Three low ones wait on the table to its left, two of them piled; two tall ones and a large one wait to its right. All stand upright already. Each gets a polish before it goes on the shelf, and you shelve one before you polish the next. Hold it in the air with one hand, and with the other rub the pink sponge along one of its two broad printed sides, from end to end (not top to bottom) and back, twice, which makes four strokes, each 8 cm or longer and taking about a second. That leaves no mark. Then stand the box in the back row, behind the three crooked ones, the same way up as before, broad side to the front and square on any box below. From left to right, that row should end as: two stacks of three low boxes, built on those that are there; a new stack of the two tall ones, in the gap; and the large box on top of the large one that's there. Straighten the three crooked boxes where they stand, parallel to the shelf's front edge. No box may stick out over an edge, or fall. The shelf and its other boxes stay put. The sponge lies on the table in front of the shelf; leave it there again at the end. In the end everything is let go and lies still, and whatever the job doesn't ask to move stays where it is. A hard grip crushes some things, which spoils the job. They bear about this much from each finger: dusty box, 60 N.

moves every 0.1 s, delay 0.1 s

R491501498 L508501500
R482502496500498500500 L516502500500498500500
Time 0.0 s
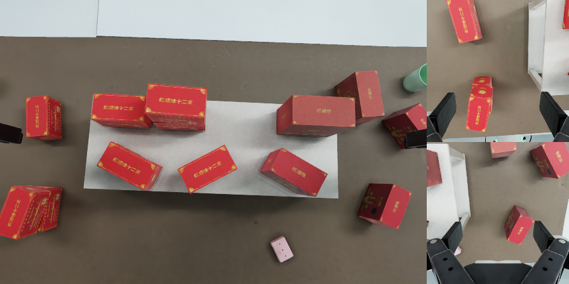C582 R611634270506600501600494495088e603580151 L401635272498600499599502489088e401581155

R462504492501488501500 L534505500498489501500
R445506487502479501500 L549508500496479502500
R432506482502470502500 L560510498495472502500
R427505478503465502500 L563510499495468502500
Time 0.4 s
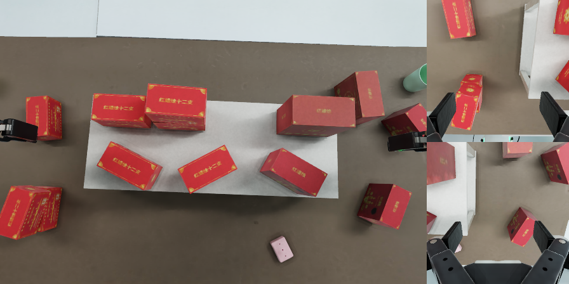C582 R597636269505600502599494512088e602580149 L412637271498600496600502505088e402581156

R427502476502463503500 L561508497496465502500
R429501476501462503500 L558506495497464502500
R432499477500461503500 L557505491498464501500
R434497480499461503500 L556504487500464500500
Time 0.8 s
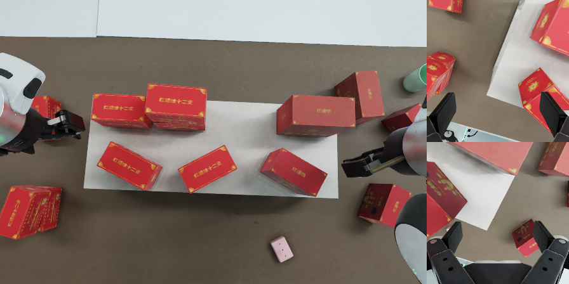C582 R575636263503600503587495549088e600579146 L430641269497600493591505540088e405582158

R437500482499462503500 L555504483502463499500
R439502483498463503500 L554506481503463499500
R451508487498469502500 L549513479505464499500
R460515491497475502500 L545517477506465500500
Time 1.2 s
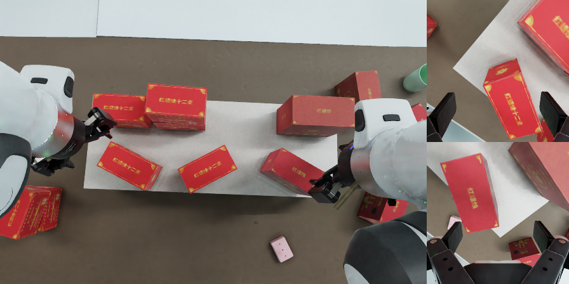C582 R557636257501600503562497578088e598579145 L446643266499600494570505571088e407582157

R474520496498484502500 L534520478506471500500
R483522499498490502500 L524521480506477499500
R490520501499495502500 L512519484505485499500
R493516500499497502500 L505516487504490499500
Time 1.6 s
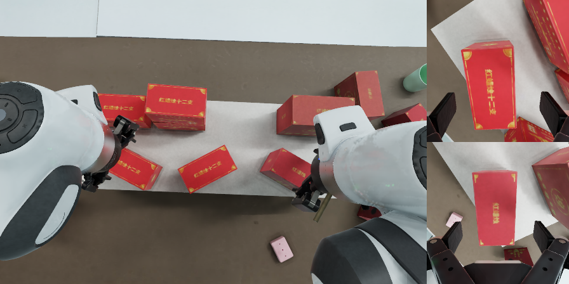C582 R551642256501600501552498586088e597579146 L456650263499600498550502587088e408581154

R494510500 L502512489503494499500
R494506499 L502508491502497499500
R494503500 L502504492
R494502500 L502500492
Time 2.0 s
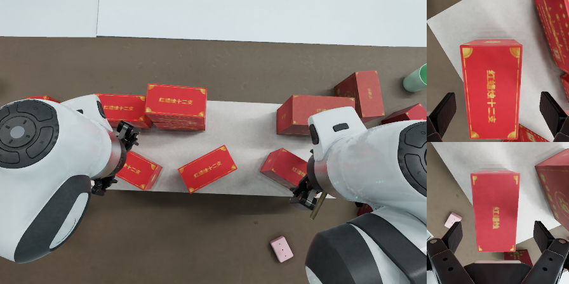C582 R551644256502600500551499586088e597579146 L456654262499600498547502588088e408581153

R494502500 L503498493
R494502500 L503497493
R495502499 L503497493
R497502499 L503497493
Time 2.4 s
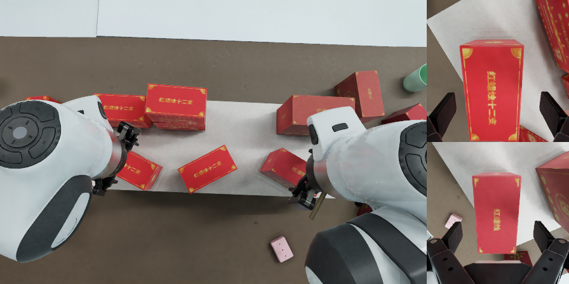C582 R550644256500600501551499586088e597579146 L456654262499600499547502588088e408581152

R499502499 L502497493
R500501500 L502497494
L501499496
hold
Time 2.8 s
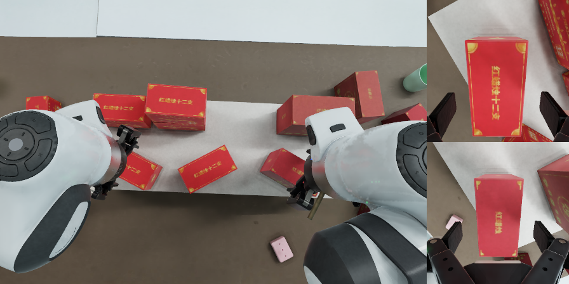C582 R550644256500600500550500586088e597579146 L456653260500600500546500589088e408580150

hold
L501501502
L501501503
L501500503
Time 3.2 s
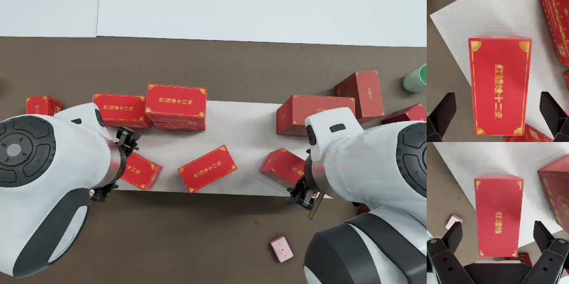C582 R549644256500600501550500586088e597579146 L457654259500600501546500589088e407580149

L501500503
L501500503
L501500503
L501500503
L501500503
R500506500 L501508503
R500513501 L501515502
R500518501 L501521502
R500521500 L500525501
R500519500 L500522500
R500515500 L500518499
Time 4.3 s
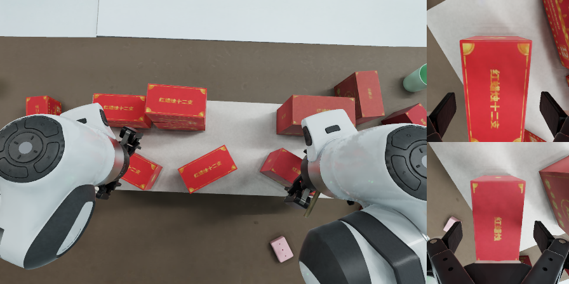C582 R549649257500600501550500586088e597579146 L457659260500600500546500589088e408580150

R500509500500500500483 L500510498500500501489
R500504500500500500483 L499505498500500501489
R500500500500500500460 L500501498500500501460
R500498500500500500460 L500500498500500501460
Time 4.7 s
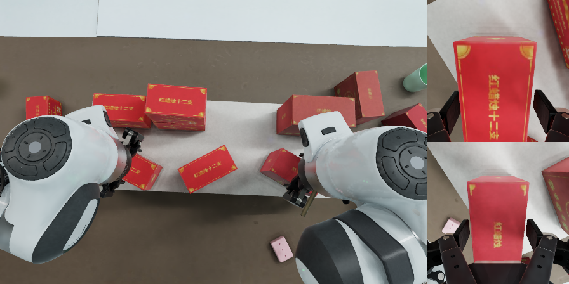C582 R549651257500600501550500586070e597579146 L457661260500600500546500589077e408581151

R500498500500500500460 L500499498500500501460
R500498500500500500460 L499499498500500501460
R500495500500496500460 L499496498500496501460
R500491500500492500460 L499493498500493501460
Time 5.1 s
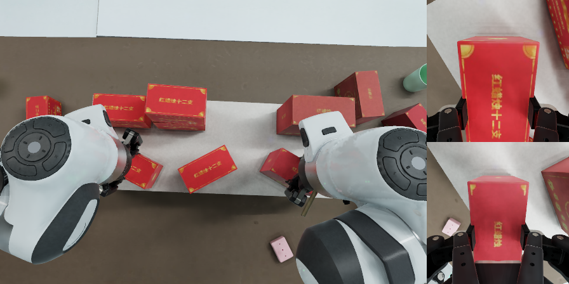C582 R549651257499600501550500587052e597579146 L457661260500600500545500589058e408581151

R500491500500481500460 L499493498500484501460
R500491500500473500490 L499493498500476501490
R500491500500469500490 L499493498500472501490
R499491499500468500490 L499493498500471501490
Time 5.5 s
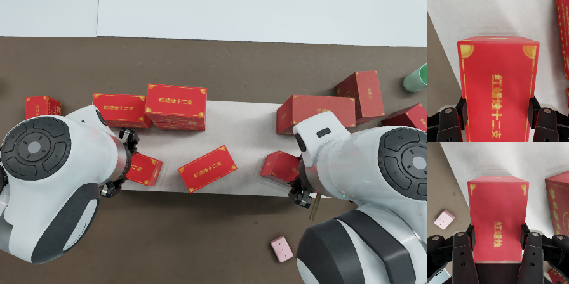C582 R550651257499600500528500596052e597579146 L457661260500600500525500597058e408581151

R499493499500475500490 L499494497500478501490
R498494499500481500490 L499496498500484501490
R498495499500489500536 L498496498500491501531
R499495499501494500536 L498497498500495501531
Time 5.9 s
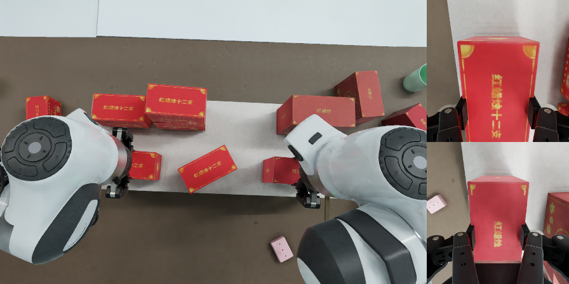C582 R550651257499600500505500600052e597579146 L457661260500600500504500600058e408581151

R499495500501498500536 L498496498500498501531
R499494500501499500529 L498496498500499501523
R499486499500500500518 L497487498500500501511
R499477499500500500506 L496478498
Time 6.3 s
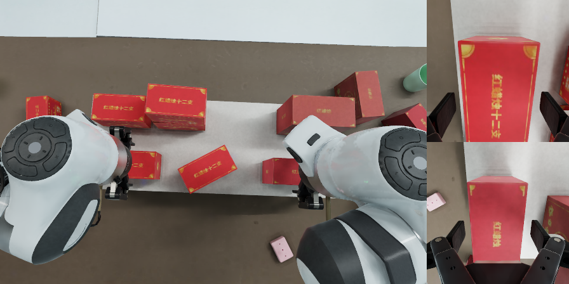C582 R549650257499600501503499600088e597579146 L457660261500600500503500600088e408581151

R493466498500499499500 L488465497500502501500
R488458497499498499500 L480456497499503501500
R477464498499493500500 L464460497499512499500
R467473500499487500500 L452467497499522498500
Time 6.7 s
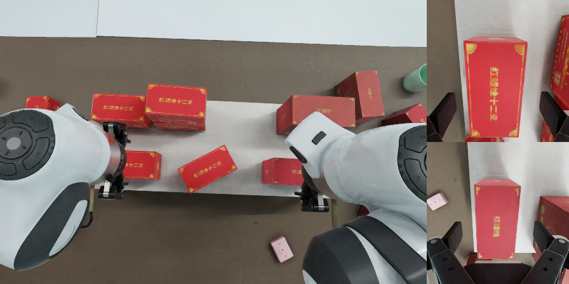C582 R546640256498600502501498600087e596579147 L455650262500600501505499600088e407580150

R451493504498480500500 L443482497498531497500
R438508507497474499500 L440494496498535497500
R434519510497473498500 L440504493499538497500
R436525513497473498500 L441512490499539497500
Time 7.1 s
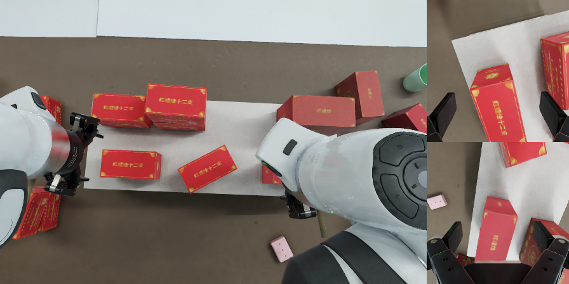C582 R531638255496600502477497597087e593581151 L437646264504600500537499593088e404580148

R450525515498477497500 L442516484500539498500
R462523516500481497500 L443517481502539498500
R476518514501488496500 L444518476504540499500
R484514512502492496500 L445519472505540499500
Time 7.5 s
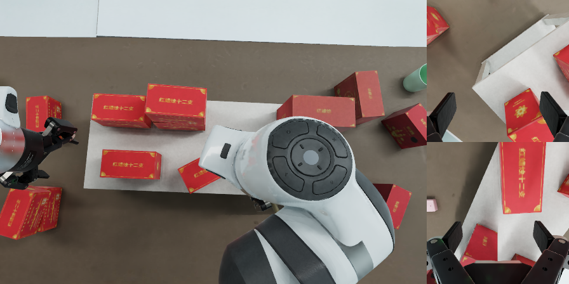C582 R516645257496600498457500590087e588584159 L420651263505600498571498571088e402579145

R490509509502496496500 L446520466506540500500
R493507509503498497500 L447520462507539501500
R496504508503499497500 L449521458508539502500
R499503508503499497500 L449522454510539503500
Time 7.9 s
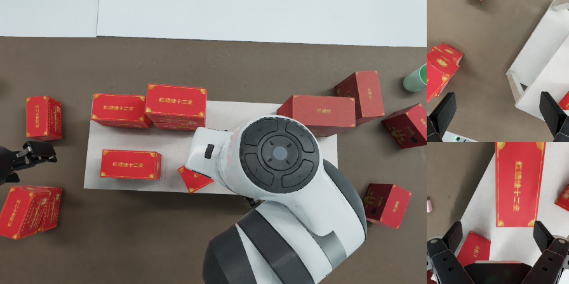C582 R513647257496600498454500589087e586585162 L405657256507600500592493538088e399579136

R501503508502500496500 L450524452511540505500
R501503508502500496500 L451525450512540506500
R501503508502500496500 L456528450513538506500
R501503507502500497500 L460531451513537506500
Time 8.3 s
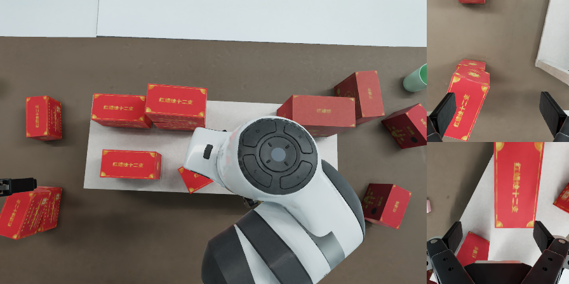C582 R513647258497600499454500589087e586585162 L390664245507599508600493500088e395580122

R500503506 L469531456511530505500
R500502505 L477530462509523505500
R500500503 L486525471506515504500
L491520478505509504500
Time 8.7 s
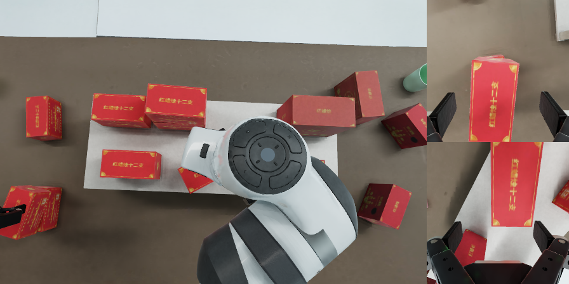C582 R513648259499600500453499588087e585586163 L382673236508599514597495476088e392583111

L493515484503506504500
R502499499 L494513487503505504500
R502500499 L494508490502504504500
R502500499 L493504491502504504500
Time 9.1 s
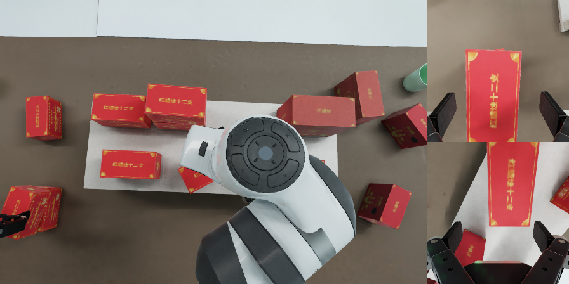C582 R513648259499600500454499589087e585586163 L382678233508599515597496474088e392584108

R502500499 L493501492502504504500
R502500499 L493499493502504504500
R501500498 L493499493502503504500
R501500498 L493499493502503503500
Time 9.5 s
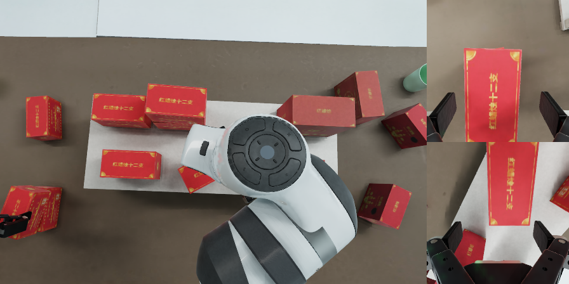C582 R513648260499600500454499589087e585586163 L382678233507599515596497473088e392584108

R501500498 L495499493502503502500
R501500498 L497499494502502501500
R501500498 L499499496
hold
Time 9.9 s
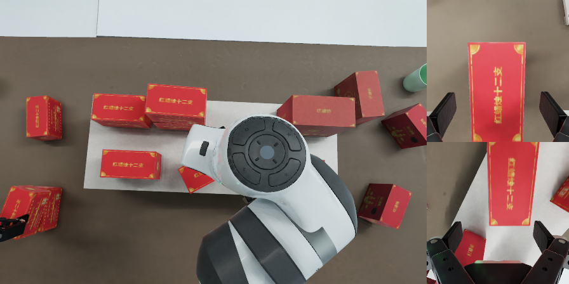C582 R513648259499600500454499589087e585586163 L381678231506598516596499471088e392585105

hold
hold
L499501502
L499501502
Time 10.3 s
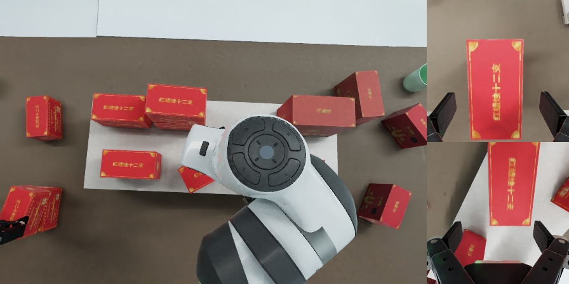C582 R513648259499600500454499589087e585586163 L381678231506598517596499471088e392585104

L499501502
L499501502
L500501502
L500501502
L500501502
R494500496 L500501502
R488500492 L500501502
R477500490 L500501502
R468500489 L500501502
R468505495 L500501502
R471509502 L500501502
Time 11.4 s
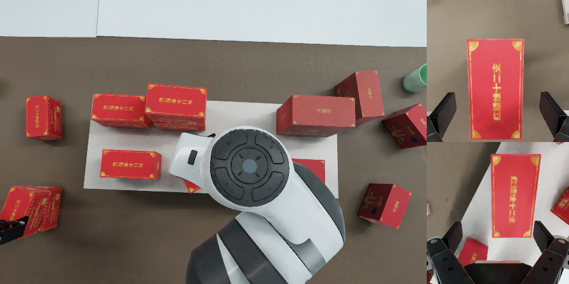C582 R506648255498600500454499589087e584586163 L381678231506598517596499471088e392585104

R478513510 L500500502
R484515515
R487514517 L500499502
R488512517 L500498501
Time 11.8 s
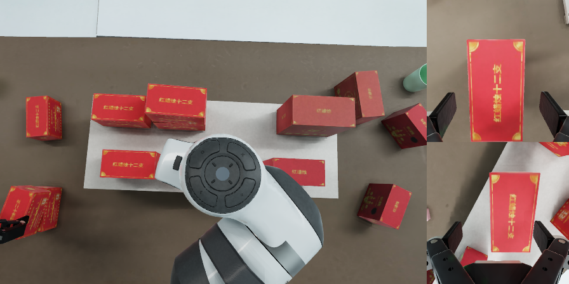C582 R503651255499600499454501589087e582587165 L381678231506598517596499471088e392585105

R489515515
R490520513
R491523511
R492525510
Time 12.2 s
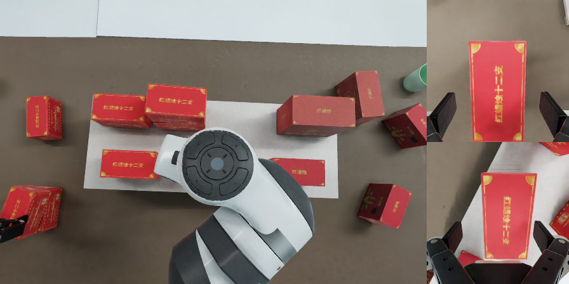C582 R502655256499600499454501589087e581588166 L380678232506598517596499471088e392585105

R494522508
R495518508
R495512508502500500490
R495507508502500500490
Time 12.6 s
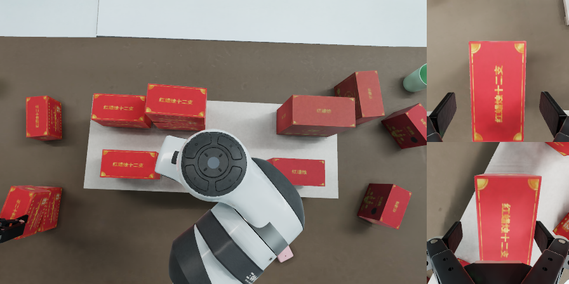C582 R502660256499600498454501589087e581589167 L380678232506598517596499471088e392585105

R495503508502500500460
R495502507502500500460
R495501507501500500460
R496501506501500500460
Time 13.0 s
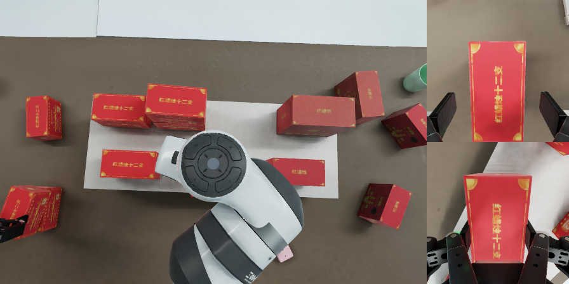C582 R502660257499600499453500589058e581589167 L380678232506598517596499471088e392585105

R496499506501505500460
R496495506501510500460
R496495506501521500460
R496495506501529500490
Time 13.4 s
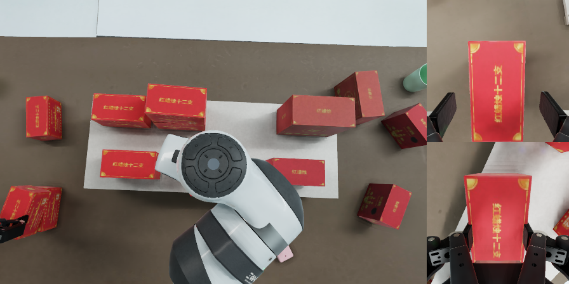C582 R502660257499600499462500593058e581588167 L380678231506598517596499471088e392585105

R496495506501533499490
R496495506501535499490
R495497506501527500490
R494499507501520500490
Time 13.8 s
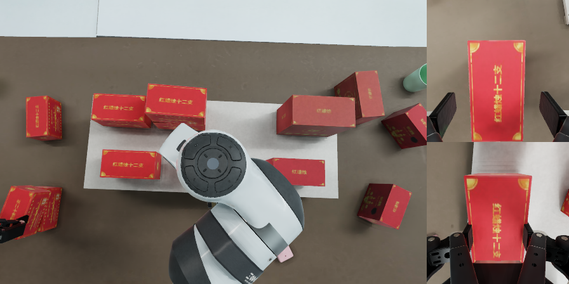C582 R502660257500600500496500600058e581589167 L381678231506598516596499471088e392585105

R494499507501511500530
R494500507501506500530
R494499506501503500530
R494498506500502500523
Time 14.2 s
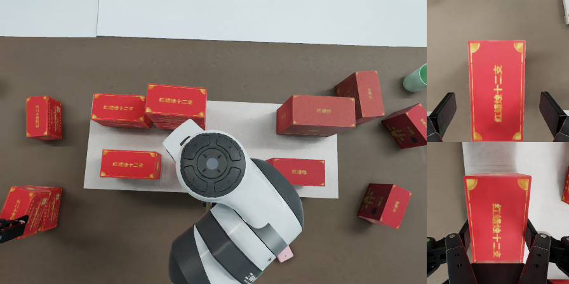C582 R502660257500600500505500600076e581589167 L380678231506598516596499471088e392585105

R495489506500501500512
R497481505
R502466501
R507456496501499500500
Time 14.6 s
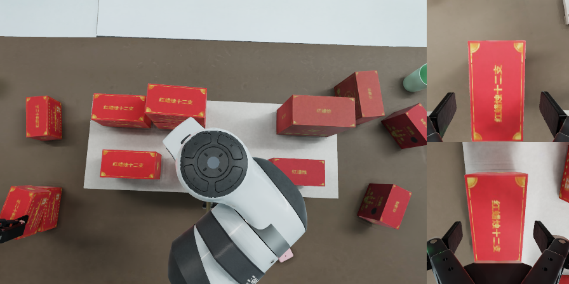C582 R503655257500600500505500600088e581588166 L380678231506598516596499471088e392585105

R515457486501497501500
R522462477501495501500
R532481462501492501500
R541499450500489501500
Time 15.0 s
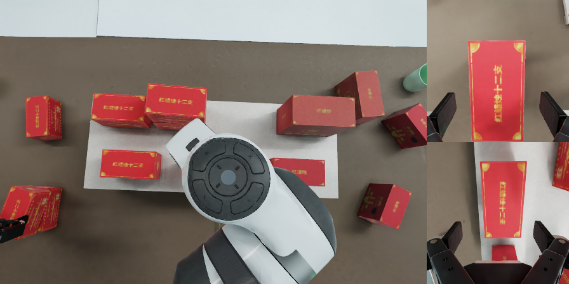C582 R508643252501600502503498600088e585585159 L380678231506598516596499471088e392585105

R548521440499488502500
R551535435500487503500
R553546435500486504500
R554551435501486504500
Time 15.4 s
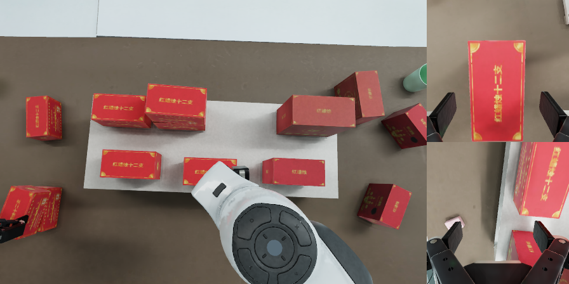C582 R521650235503600501490499600088e594580142 L380678231506598516596499471088e392585105

R554555440501486505500
R553556445501486505500
R552559453500486505500
R550561460500486506500
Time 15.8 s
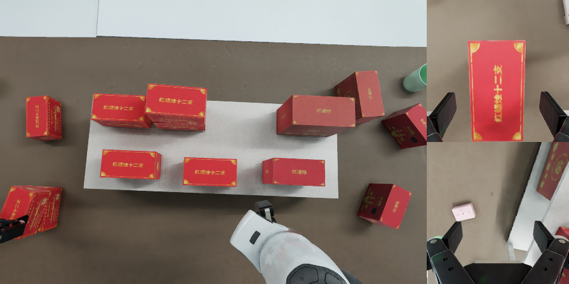C582 R539668219505600501477500597088e604579124 L380678231506598516596499471088e392585105

R547563472500486506500
R545565481499486506500
R539561489499487506500
R534556496500488505500
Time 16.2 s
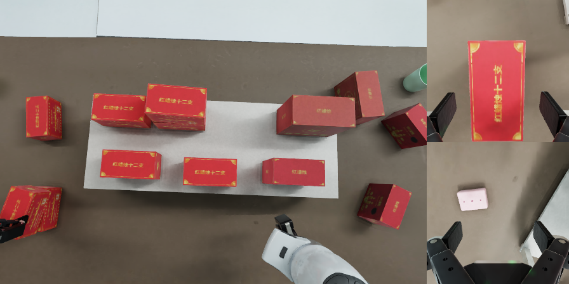C582 R555689212503600500465501594088e610580115 L380678231506598516596499471088e392585105

R525545500501491504500
R519536503501493503500
R511526505501495502500
R506521507501496502500
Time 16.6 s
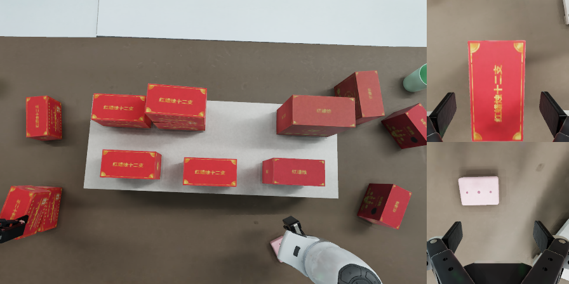C582 R563702209500600499459501591088e611580116 L380678231506598516596499471088e392585105

R502516508501497501500
R500515508
R499510509
R498506510
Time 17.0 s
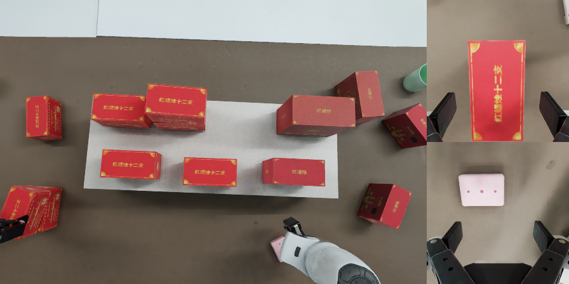C582 R564706208500600499458501591088e611580117 L380678231506598516596499471088e392585105

R498503511
R498501511
R498501511
R498501511
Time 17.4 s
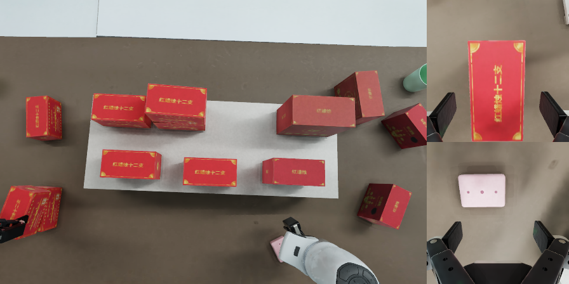C582 R564707209500600500458500591088e610580118 L380678231506598516596499471088e392585105

R498501509
R498501507
R498500505
R497499503
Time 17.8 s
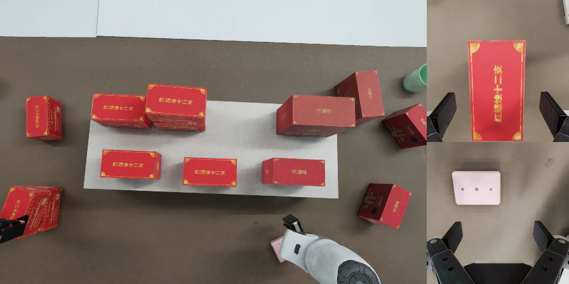C582 R564707211500600500457500590088e610579119 L380678231506598516596499471088e392585105

R498499501
R498499499
R499499498
R499499497
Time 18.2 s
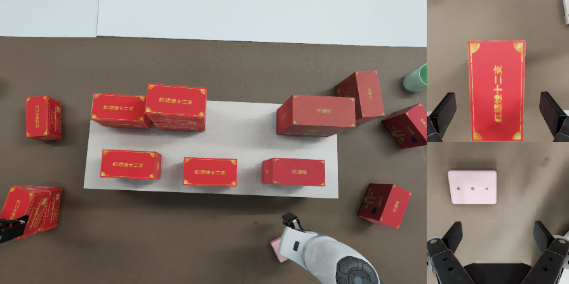C582 R564707211500600500457500590088e609579121 L381678231506598516596499471088e392585105

R499499497
R499499497
R500499498
R500499498
R501499498
R501499498
R496500490 L500512501
R490500482 L499525501500502500500
R488503471 L499534501
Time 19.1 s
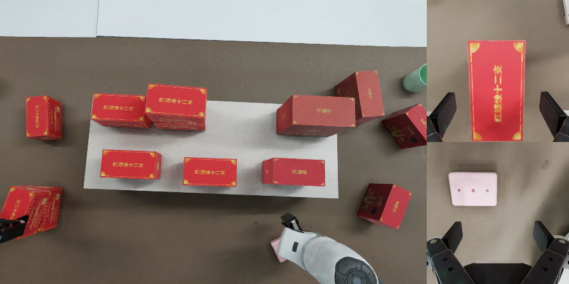C582 R563707210500600500456500590088e610579120 L381679231506599516596499471088e392585105

R488504463 L498540503
R490506466 L497536505
R492506473 L495530506
R494507483501502502500 L495521507500501501489
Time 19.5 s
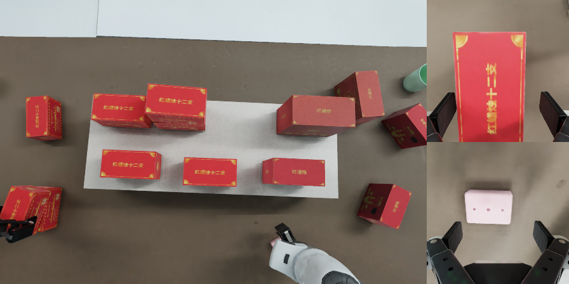C582 R560710202502600499454502589088e611580119 L382687230506598516596499471088e392584106

R494507490501502503500 L495514507501501501489
R495512494501503503500 L495510507501502501460
R495516495501503503500 L495508507501502501460
R495518496500503503500 L495508506501502501460
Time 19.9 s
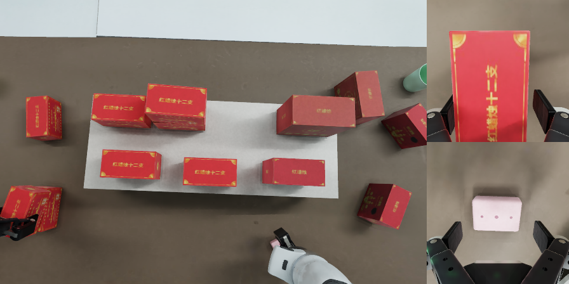C582 R560712201501600501454500589088e612580118 L382687230506598517596499471062e392584107

R494520496500503502500 L495508505500502501460
R494517497499503502500 L496500505500502501460
R494514498499503501500 L497492505500502501460
R494510498499503501500 L504474504495503498460
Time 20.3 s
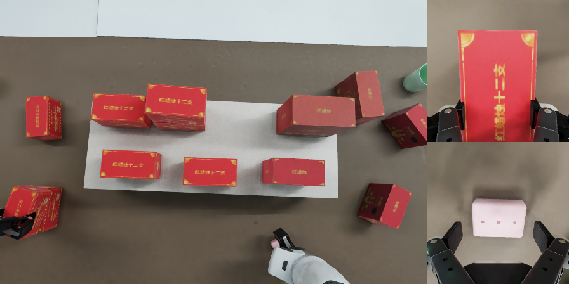C582 R560716200500600501454499589088e611579119 L381687230506598517596499471058e391584107

R494507499499503501500 L512457502490504496490
R494505499499503501490 L529442502484506490490
R493504499499503501490 L543435502480507486490
R493504499499503502460 L555441503480508481490
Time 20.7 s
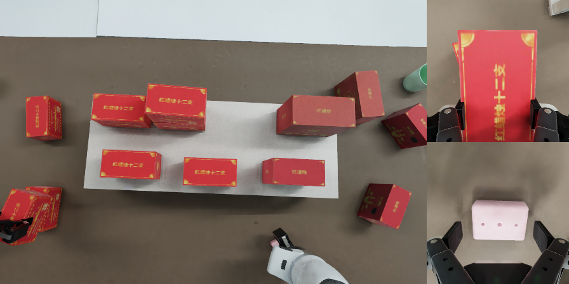C582 R560717200500600501454500589078e610579121 L390673227516599502594485469058e390583109

R494504500500502501460 L561451507480508479490
R497503501500502501460 L564463511483507476490
R499501501500501500460 L565469514485506474490
R500492502499501500460 L565475517489504471490
